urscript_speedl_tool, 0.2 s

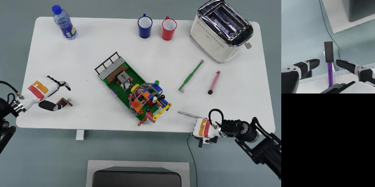R 277 999 84, 14 94 -30, -91 24 34, 27, tips -8 107 204, -9 157 208, -16 119 145, -37 123 145, -55 128 144. L -290 801 233, 54 84 -3, 40 -22 89, 51, tips -16 109 186, -13 187 187, 1 134 131, 21 141 129, 39 150 128. Camera 1023, 0 96 29, 100 0 0

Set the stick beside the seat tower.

speedl(in_tool([0.000, 0.009, 0.036, 0.00, 0.00, 0.00]), a=5) # right
rq_move(175) # right
set_thumb([0.000, 0.000, 0.000]) # right
set_index([0.000, 0.000, 0.000]) # right
set_middle([0.000, 0.000, 0.000]) # right
set_ring([0.000, 0.000, 0.000]) # right
set_little([0.000, 0.000, 0.000]) # right
speedl(in_tool([0.000, 0.000, 0.000, 0.00, 0.00, 0.00]), a=5) # left
rq_move(101) # left
set_thumb([0.000, 0.000, 0.000]) # left
set_index([0.000, 0.000, 0.000]) # left
set_middle([0.000, 0.000, 0.000]) # left
set_ring([0.000, 0.000, 0.000]) # left
set_little([0.000, 0.000, 0.000]) # left
